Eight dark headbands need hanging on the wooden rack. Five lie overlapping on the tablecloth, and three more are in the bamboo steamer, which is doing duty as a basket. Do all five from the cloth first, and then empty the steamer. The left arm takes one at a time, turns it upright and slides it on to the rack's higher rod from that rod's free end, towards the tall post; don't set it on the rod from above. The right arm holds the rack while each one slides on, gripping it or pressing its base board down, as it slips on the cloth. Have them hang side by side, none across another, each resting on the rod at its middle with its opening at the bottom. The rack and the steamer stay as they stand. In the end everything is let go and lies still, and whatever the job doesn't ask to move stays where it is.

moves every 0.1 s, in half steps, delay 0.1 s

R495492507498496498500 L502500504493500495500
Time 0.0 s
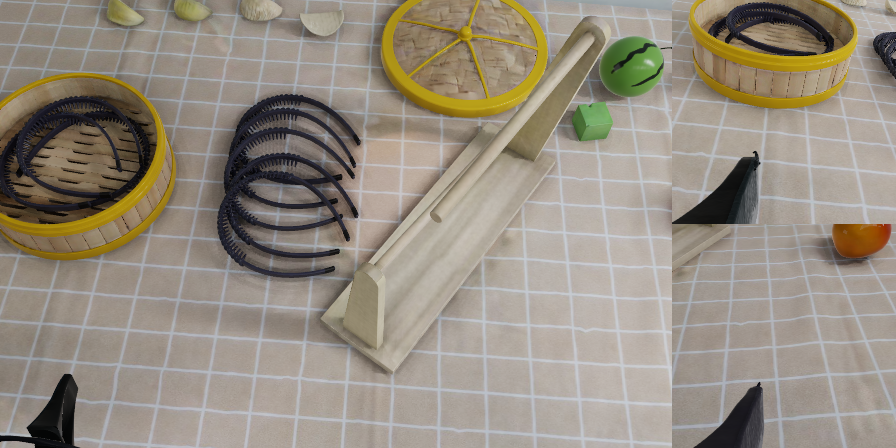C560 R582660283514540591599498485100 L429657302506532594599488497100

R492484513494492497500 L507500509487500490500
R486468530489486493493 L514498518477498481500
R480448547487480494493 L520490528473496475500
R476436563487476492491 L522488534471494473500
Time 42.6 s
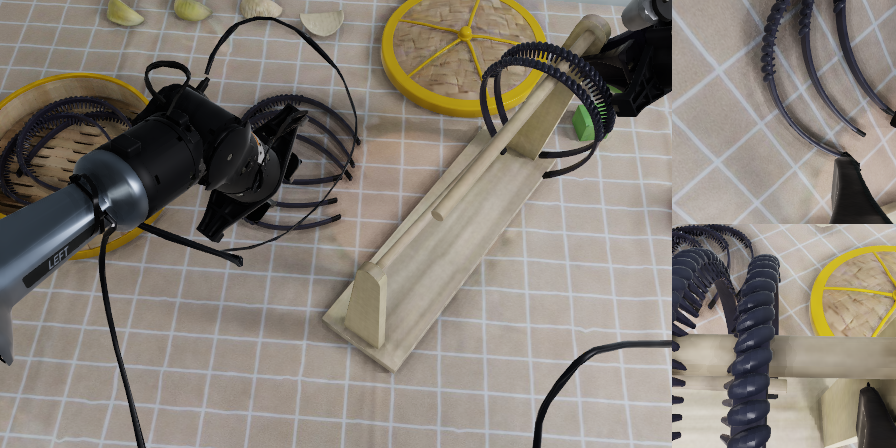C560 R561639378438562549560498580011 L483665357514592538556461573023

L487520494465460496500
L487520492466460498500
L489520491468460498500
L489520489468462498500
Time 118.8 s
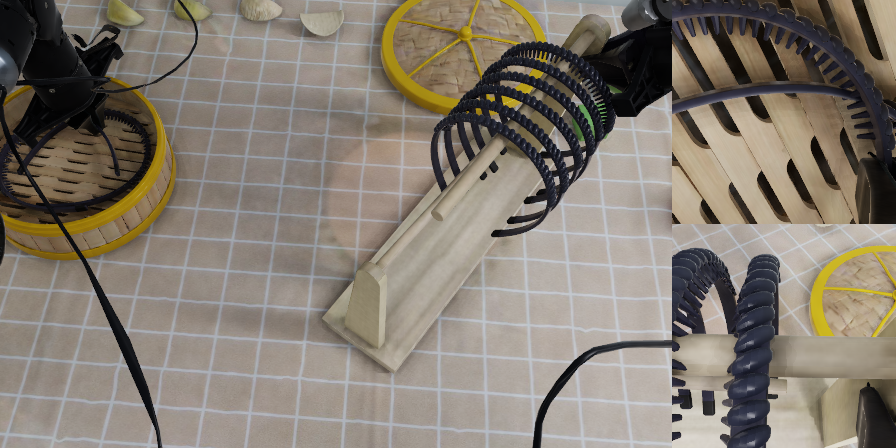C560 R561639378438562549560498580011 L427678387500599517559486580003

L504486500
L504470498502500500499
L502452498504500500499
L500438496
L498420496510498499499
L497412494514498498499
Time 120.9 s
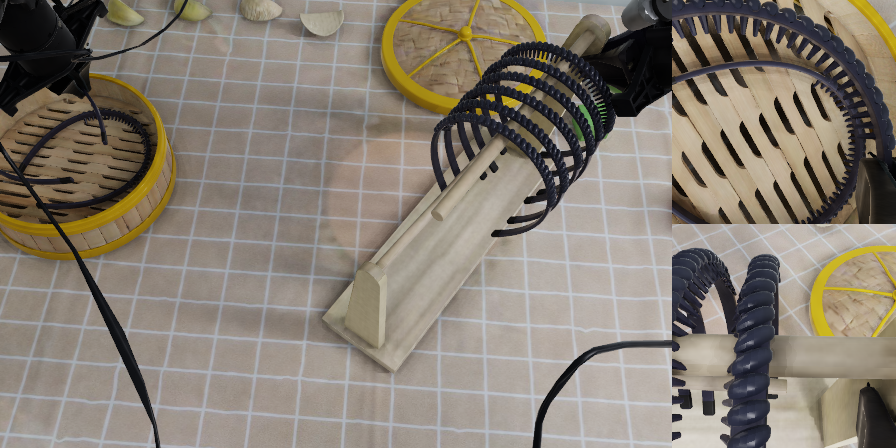C560 R561639378438562549560498580011 L428661386500596526559479578003

L576488509520528500499
L594486511524536499499
L580486510520530500499
L578486509520530500499
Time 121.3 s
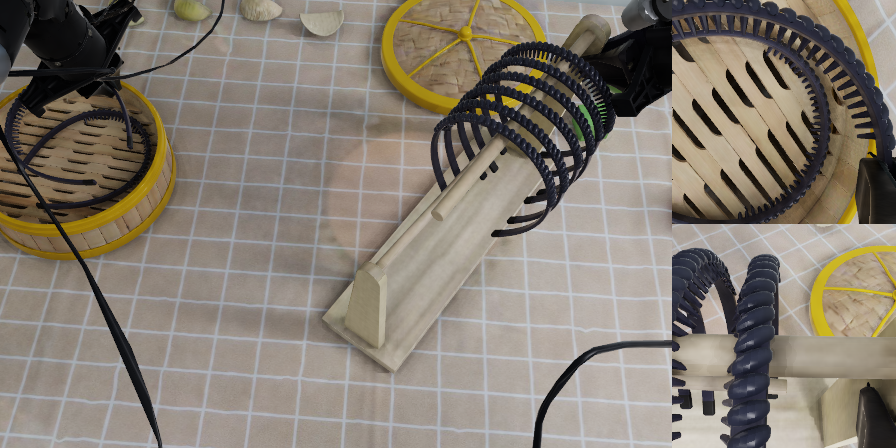C560 R561639378438562549560498580011 L438659386504594534569472567003

L581484506522532499499
L573486505520528500499
L579484502522528499499
L583480500524530499499
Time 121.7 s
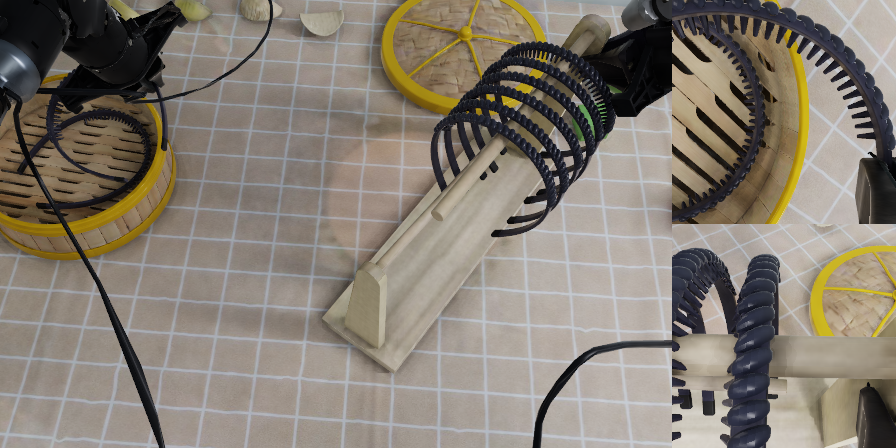C560 R561639378438562549560498580011 L450658386511590542578466552003

L574482499522526499499
L580478496524528497499
L584478492526528497499
L577478490524526497499
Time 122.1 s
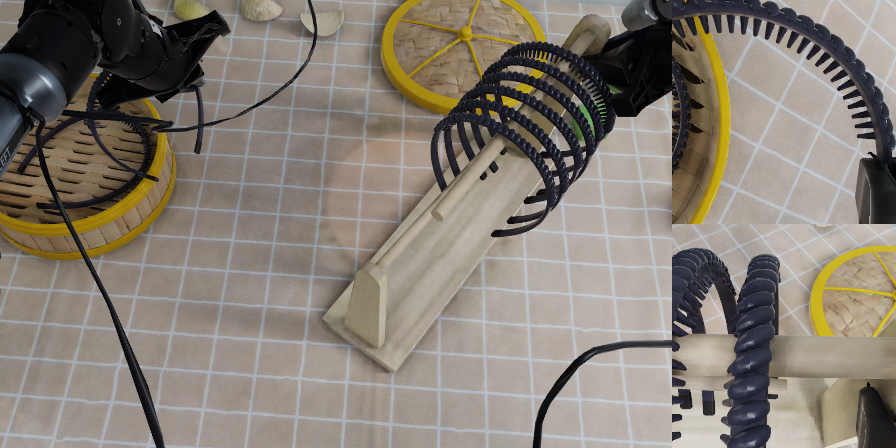C560 R561639378438562549560498580011 L460656386517586549584461539003

L579476488526524497499
L583474484528524497499
L576474483528524497499
L578472478528524497499
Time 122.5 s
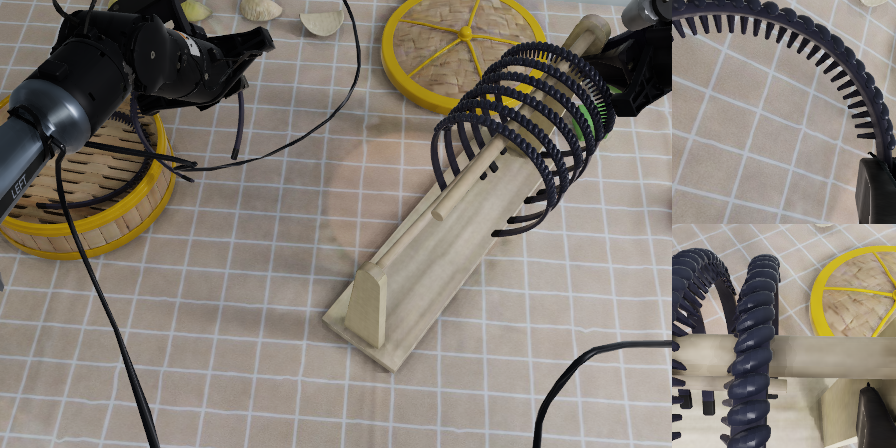C560 R561639378438562549560498580011 L474653382527577557587456520003

L579470474530524496499
L574472477528520495499
L573470471530520494499
L574468467532520494499
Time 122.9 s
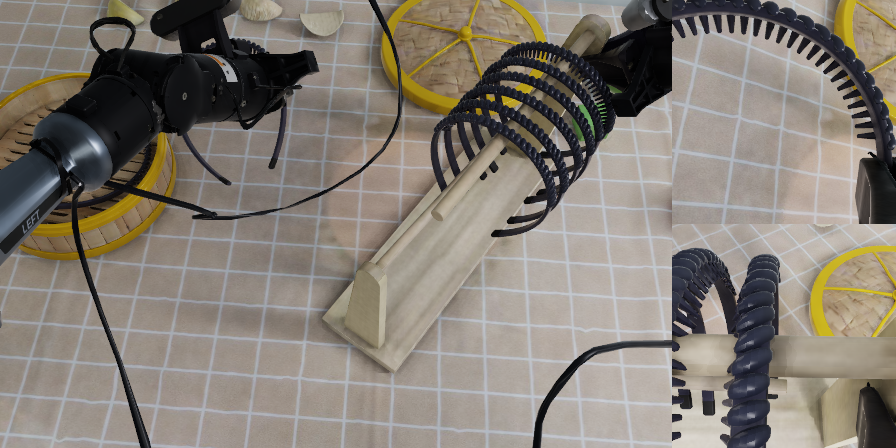C560 R561639378438562549560498580011 L486649378536568564588452502003

L569470467532518494499
L568466463534518494499
L565464458535516494499
L558466461532514496499
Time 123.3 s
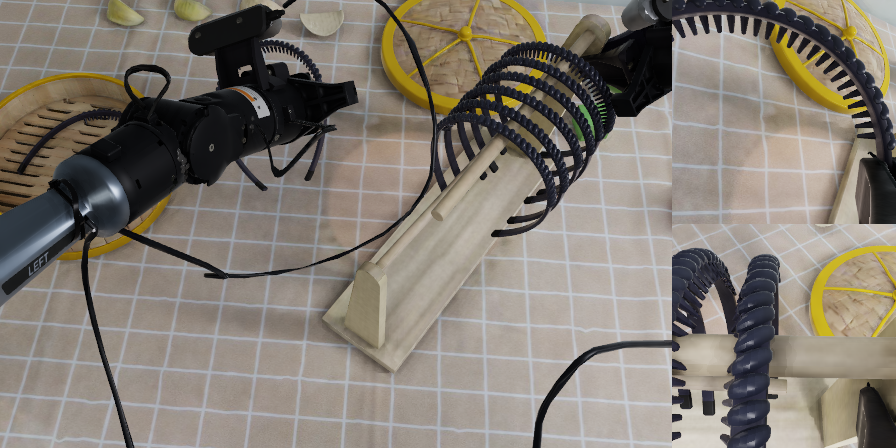C560 R561639378438562549560498580011 L497646371544557569586450486003

L555462457534514496499
L554460451538514495499
L545464456534512498499
L540462451538512499499
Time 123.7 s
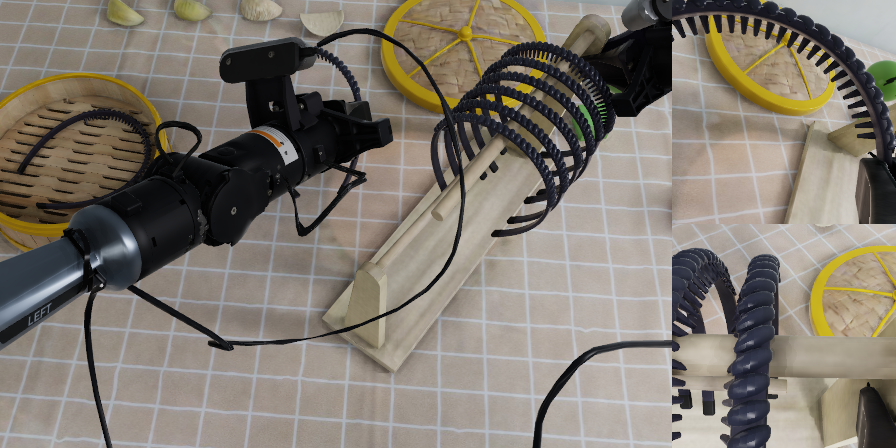C560 R561639378438562549560498580011 L506641363552543574583452470003

L537460443540510499499
L528466452534508498499
L522462447536508500499
L517460440540508501499
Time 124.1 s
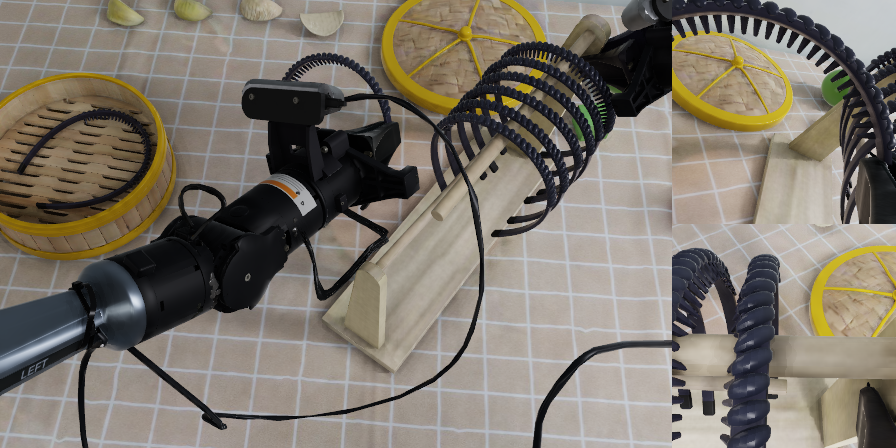C560 R561639378438562549560498580011 L511637354557529577580458457003

L514468454532506500499
L508466449536506502499
L501464439541506503499
L500470450532506502499
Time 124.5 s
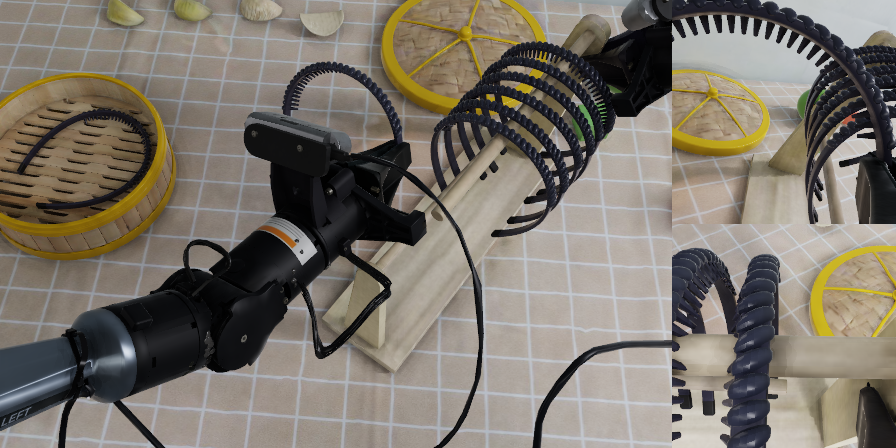C560 R561639378438562549560498580011 L513632345560515579578468447003

L499466446534504502499
L498466436537504504499
L499470442533504504499
L505474439532502502499
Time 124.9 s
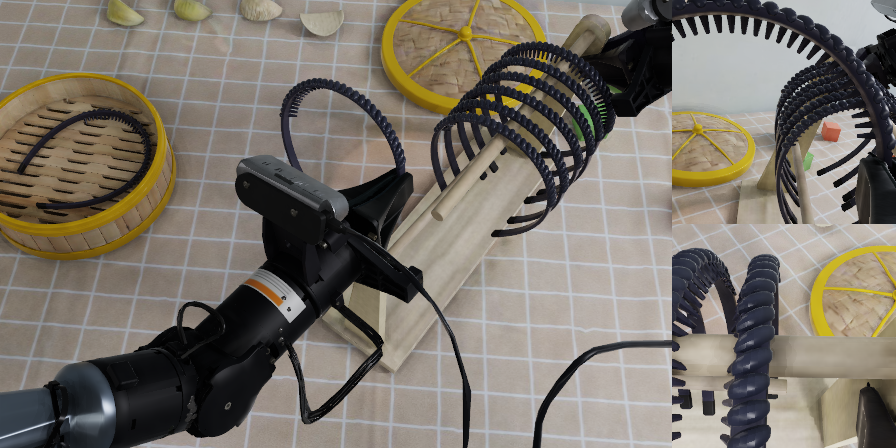C560 R561639378438562549560498580011 L513628335563502578577480439003

L516476432532502502499
L530486434531502504499
L538498445527502505499
L540516467519500506499
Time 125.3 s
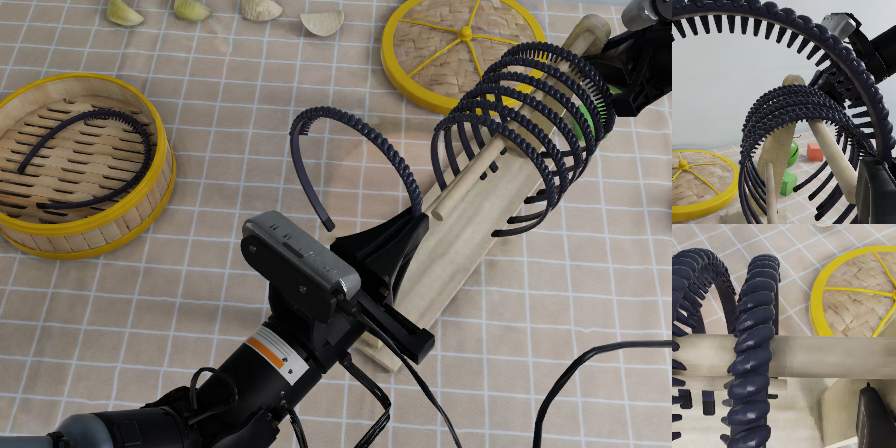C560 R561639378438562549560498580011 L516624324565491575575492434003

L540532481515498508499
L538540501511498511499
L536542516511498511499
L535540524509496511499
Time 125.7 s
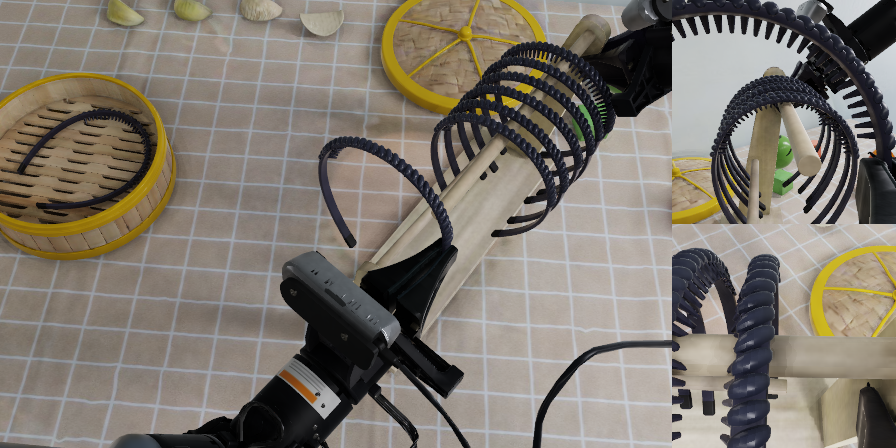C560 R561639378438562549560498580011 L521630322566489575575500434003

L538540528509498509499
L540536531507498509499
L542532533505500507499
L550526532503500508499
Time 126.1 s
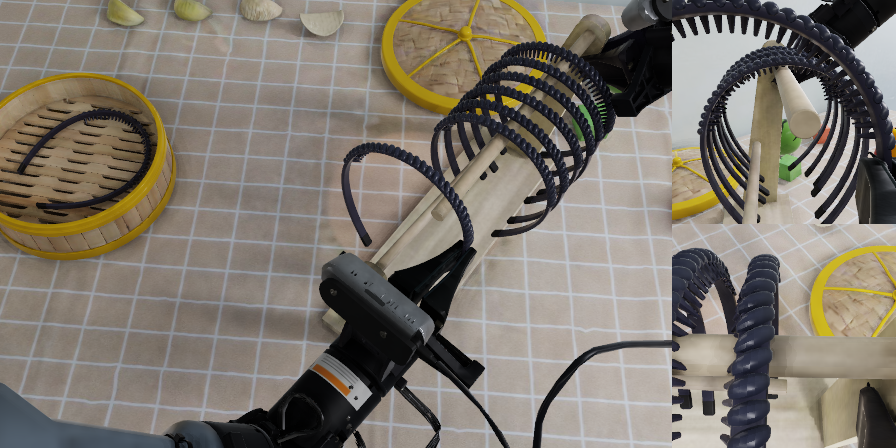C560 R561639378438562549560498580011 L527638326565492576576506435003

L556526529503500508499
L557524525
L551524522
L541518519502502502499
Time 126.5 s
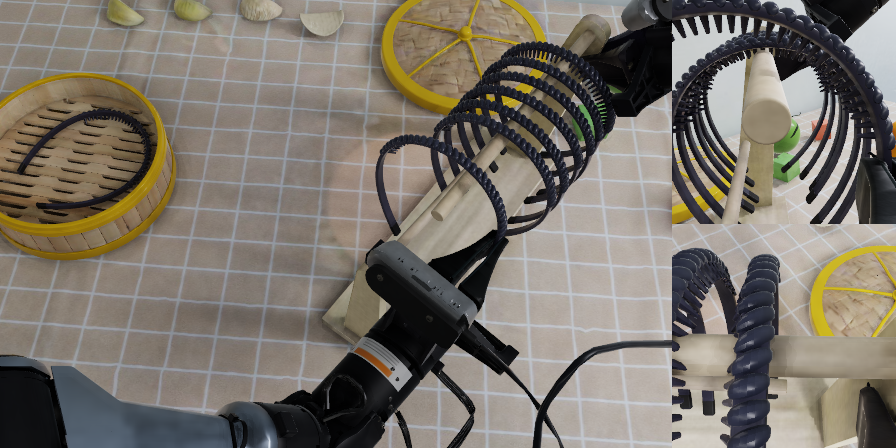C560 R561639378438562549560498580011 L535642331565493576576508436003

L534516516501500496499
L530514512503500494499
L527512509505502491499
L521506509505502491499
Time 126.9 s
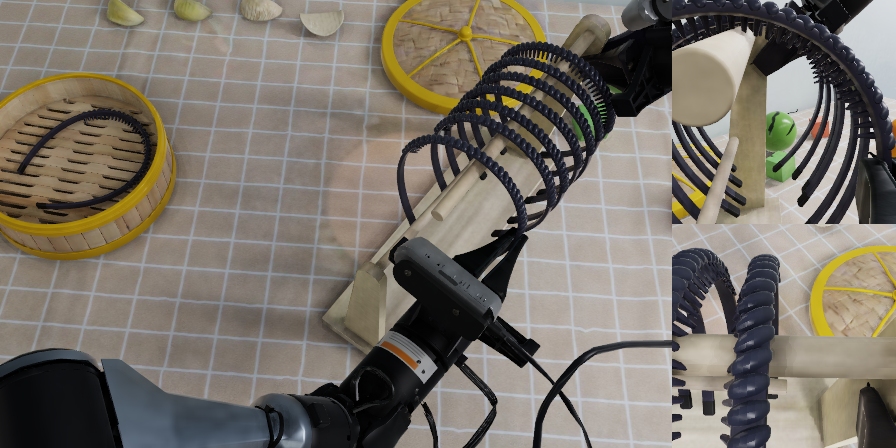C560 R561639378438562549560498580011 L539645333564493576576507436003

L521502507505502491499
L517500504505502493499
L517500506505502493499
L517502510505502491499
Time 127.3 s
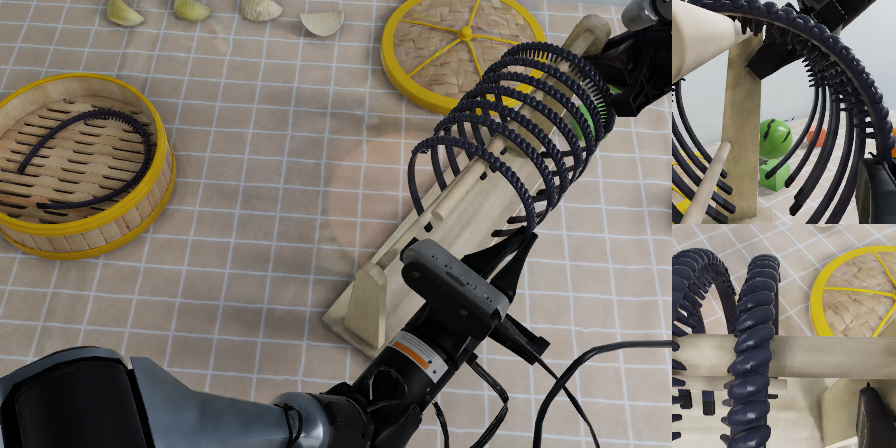C560 R561639378438562549560498580011 L542646334564489576576505436003

L515502508505502493499
L511502505503502496499
L508504503
L508504501
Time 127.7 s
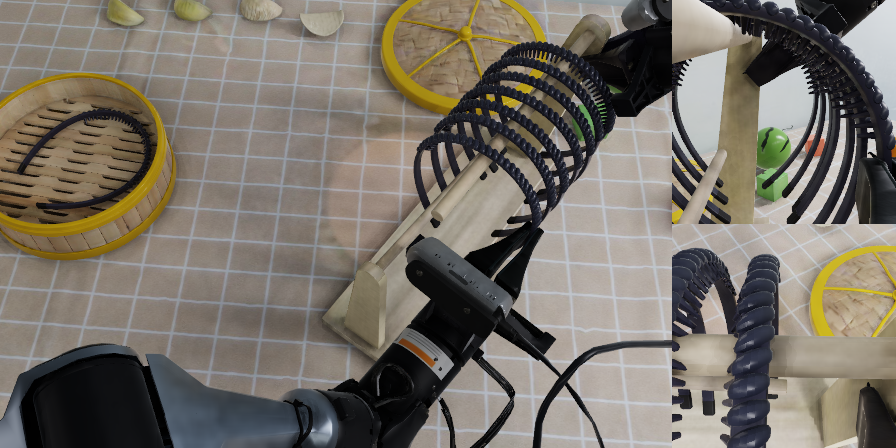C560 R561639378438562549560498580011 L543646335564486575576504436003

L506504501
L506504501
L506504499
L504504500
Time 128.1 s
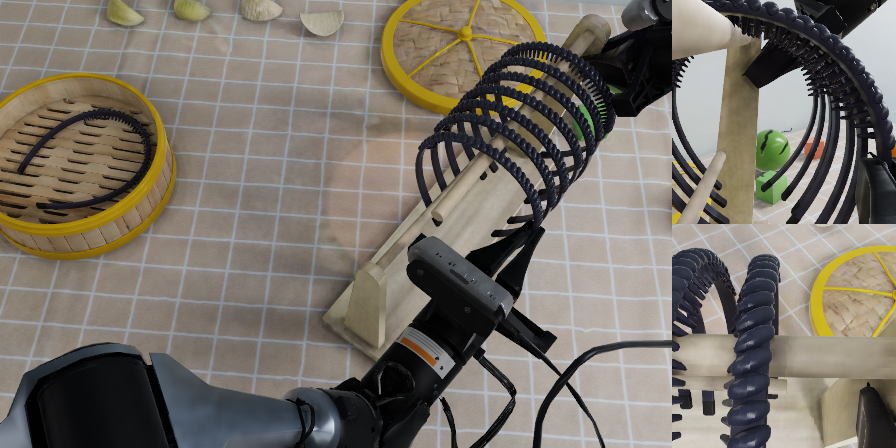C560 R561639378438562549560498580011 L543646335564485575576504436003

L502504500
hold
hold
L502502500500500500523
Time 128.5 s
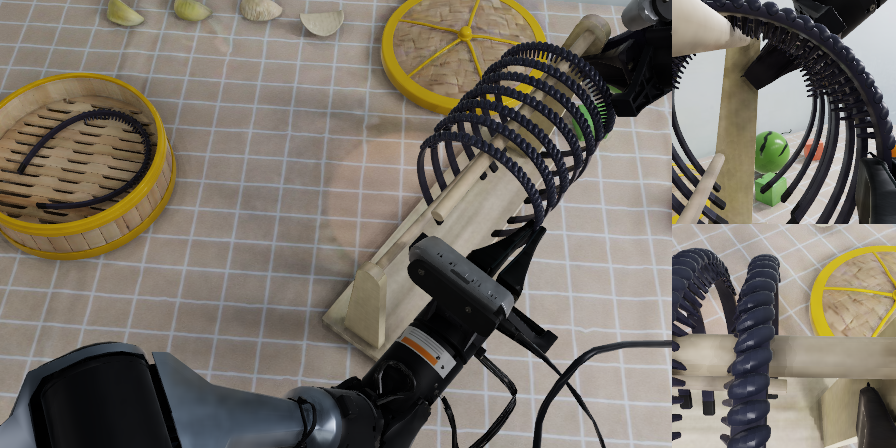C560 R561639378438562549560498580011 L543646336564485575576504435002

L500502500500500500523
L500500500500500500515
L500494500
L500494500
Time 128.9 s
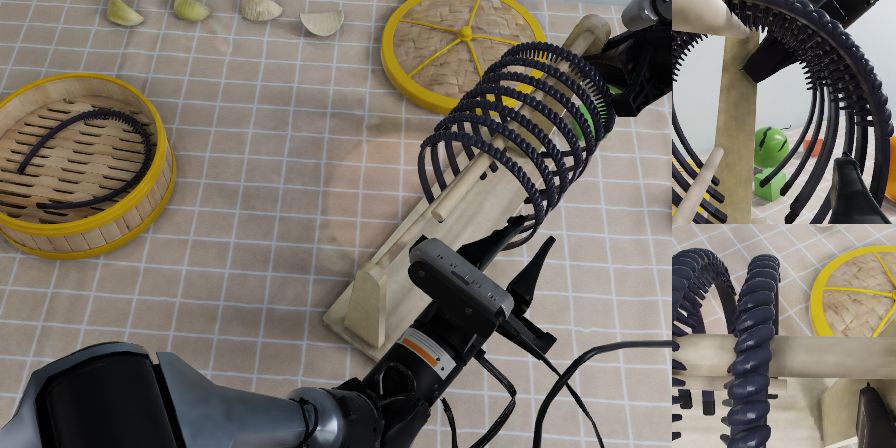C560 R561639378438562549560498580011 L544647336565486575576504435024

L500494500
L500494500
L493494489499502508500
L487494479498504516500
L469496461493510529500
L457500445489514538500
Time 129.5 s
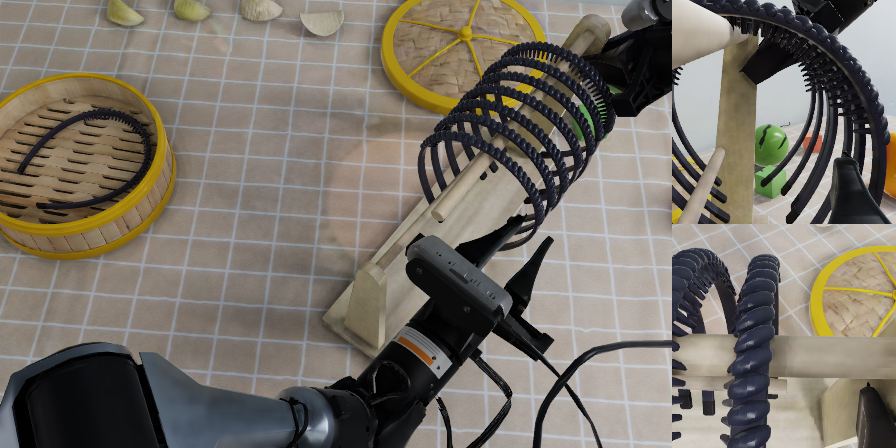C560 R561639378438562549560498580011 L542646334566489574575507434024

L443500443483514538500
L431500448480514535500
L443504463483510524500
L436506486481504523500
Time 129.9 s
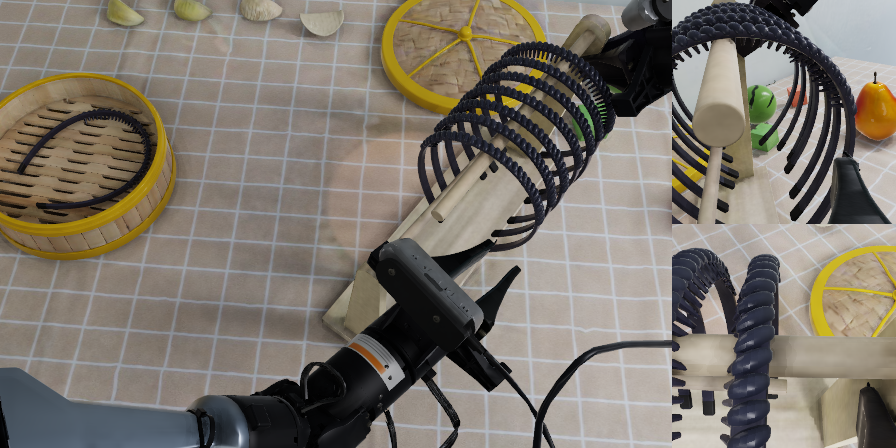C560 R561639378438562549560498580011 L533643326572508569568514428024

L426506505479502525500
L437506510482500520500
L436506520485500522500
L435504530483498524500
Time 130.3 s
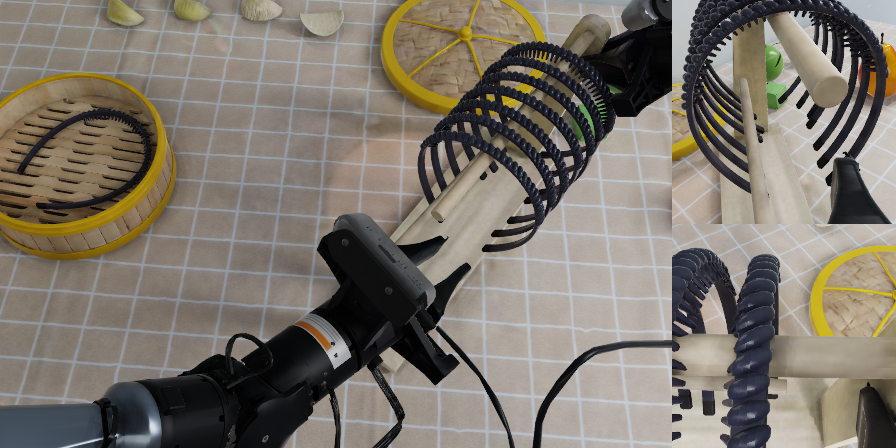C560 R561639378438562549560498580011 L523642327571523567566512426024

L445504525487500522500
L444500533487498522500
L438496540485498522500
L450494532488498520500
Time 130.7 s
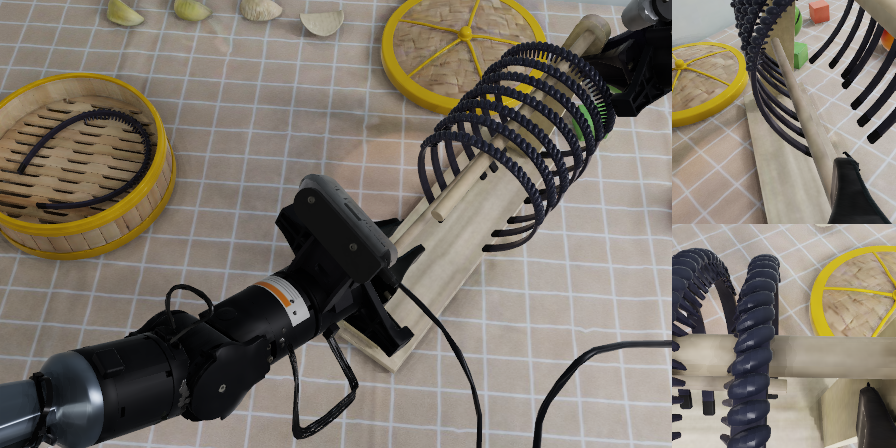C560 R561639378438562549560498580011 L513642332566537565565514426024

L446498535487498522500
L440502540485500526500
L444504535485500524500
L440508534485500524496
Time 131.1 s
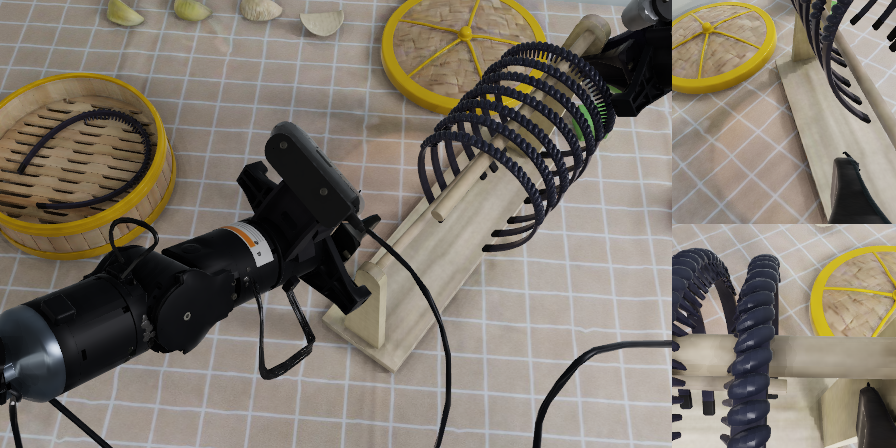C560 R561639378438562549560498580011 L503642339560550562564517425024

L436512534483500524500
L436514534483502524500
L432520535483504528500
L429528533481506528500
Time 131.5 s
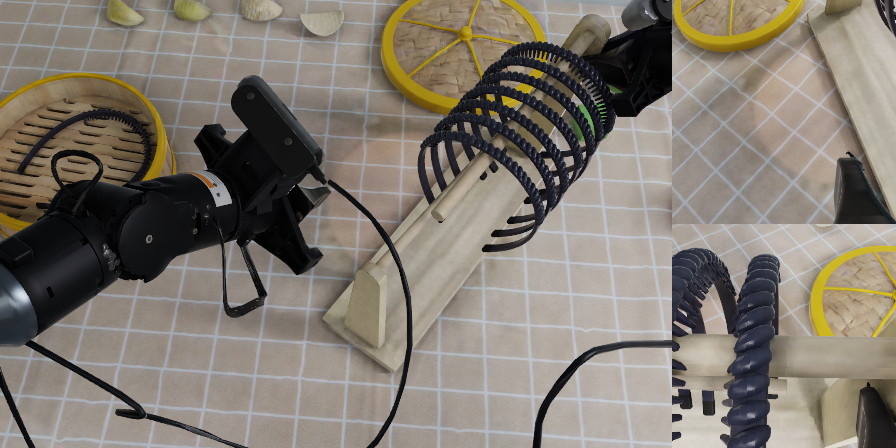C560 R561639378438562549560498580011 L494642345553561559563519424021

L427530531481506528500
L425532527481506528495
L423532526481508528495
L421534526479508529500
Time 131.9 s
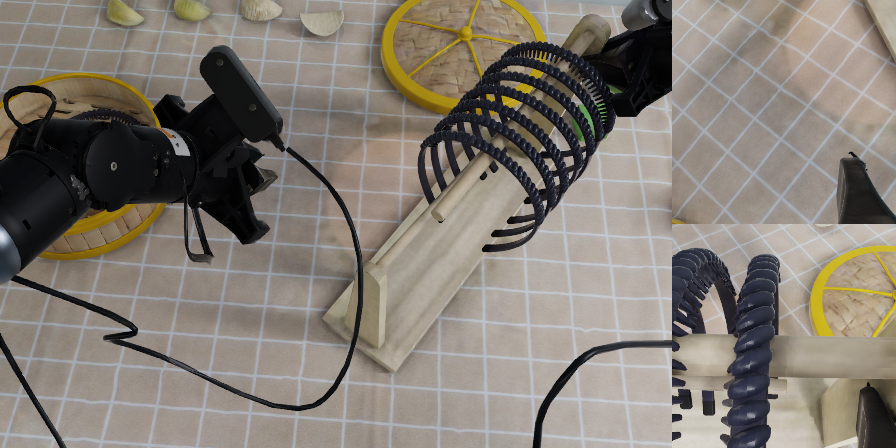C560 R561639378438562549560498580011 L480646352543575551557521421018

L447526515484506520500
L447526513484508518500
L437528514484508518500
L426532517481510523500
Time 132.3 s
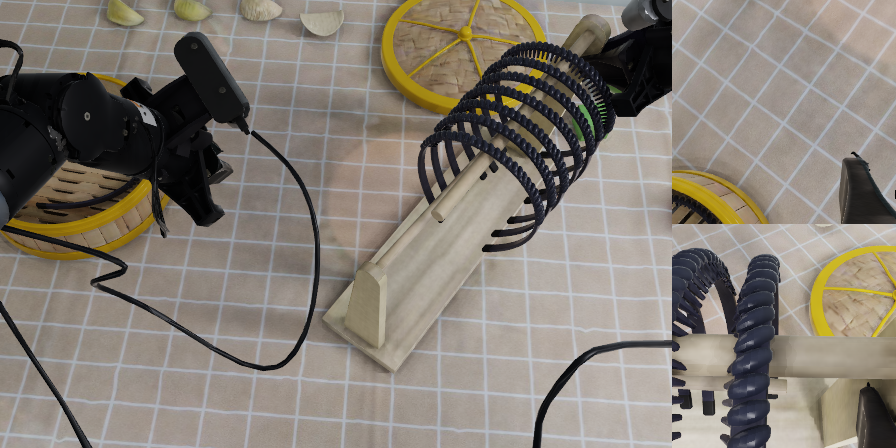C560 R561639378438562549560498580011 L470649356535584543553520417017

L443526511486508518500
L443528509484508518500
L435528510482508518500
L423532511480508521500
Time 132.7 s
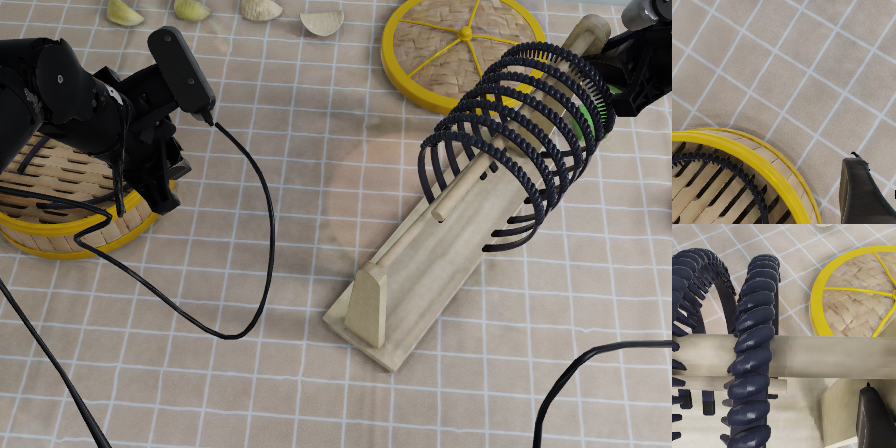C560 R561639378438562549560498580011 L459653359527590535547519414017

L442526507484506516500
L442528505484508516500
L438528506482508516500
L434528506482508516500
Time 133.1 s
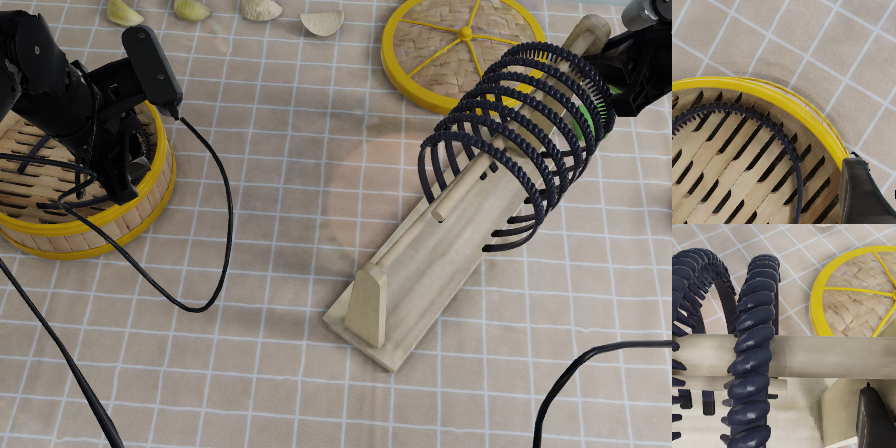C560 R561639378438562549560498580011 L450656361520594528544517412017

L448524502485506512500
L458520499487506510500
L466518498487504508500
L466516500487504508500
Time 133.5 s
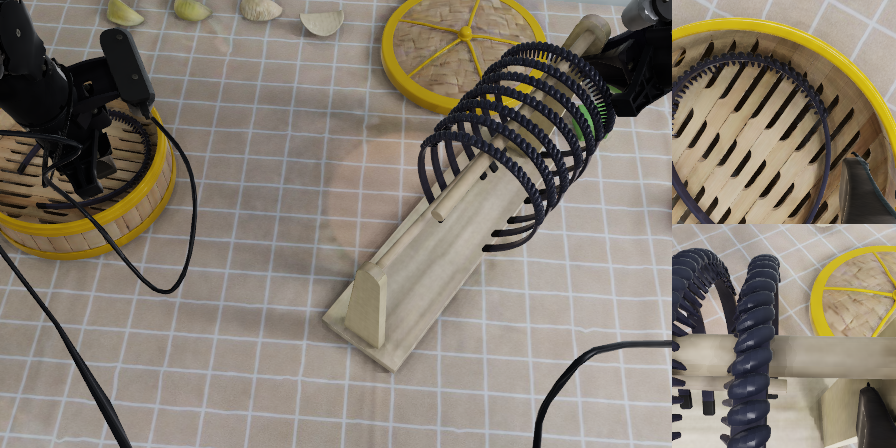C560 R561639378438562549560498580011 L440659363513597520540514409017

L471516497489504507500
L475514497491504505500
L485512496492504503500
L487510496492504503500
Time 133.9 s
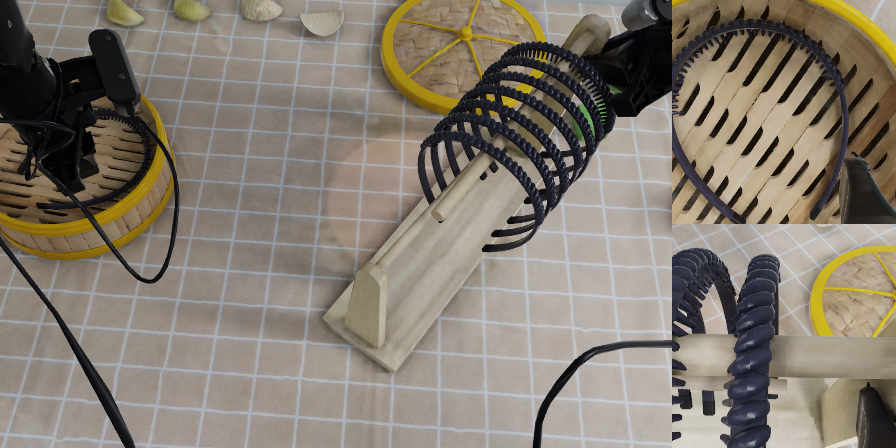C560 R561639378438562549560498580011 L435661364509598516538512408017

L487510496492502503500
L484512498492502503500
L482512498493502505500
L487510496494502503500
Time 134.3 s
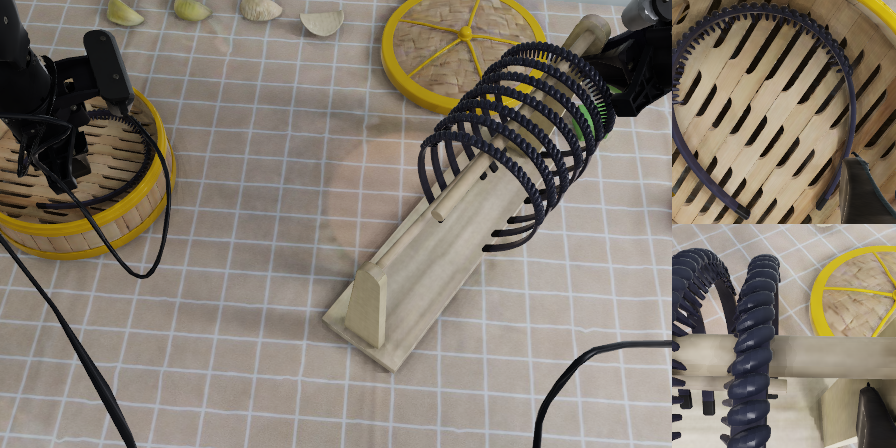C560 R561639378438562549560498580011 L433662364507599514538511408017

L493508495494502501500
L499506494
L501506494
L501506494
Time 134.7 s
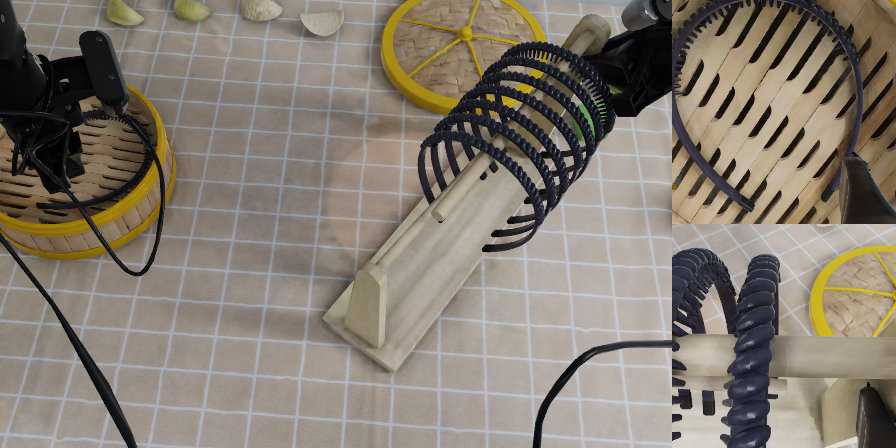C560 R561639378438562549560498580011 L431662364506599513537510408017

L501506496
L501506496
L502504498
hold
